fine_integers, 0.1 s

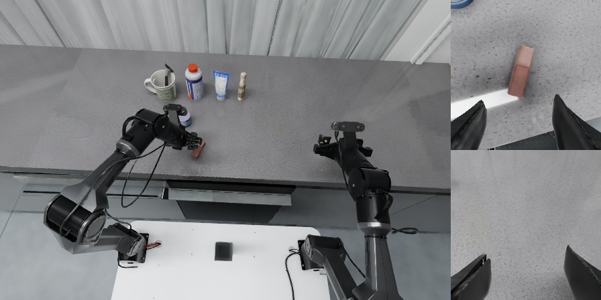R 272 -305 195, 82 -4 -56, -3 -100 2, 59. L 290 130 108, 30 -25 -92, -22 -96 19, 51. Camera -109 8 795, 48 0 -88, 3 -100 2
27195,-30520,19511,27481,-268,14494,5925,29004,13020,10755,28664,-2785,4787,5146

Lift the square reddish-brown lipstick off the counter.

28340,-30326,17771,28126,-420,13751,5996,28667,13297,8765,29465,-4737,4951,5223
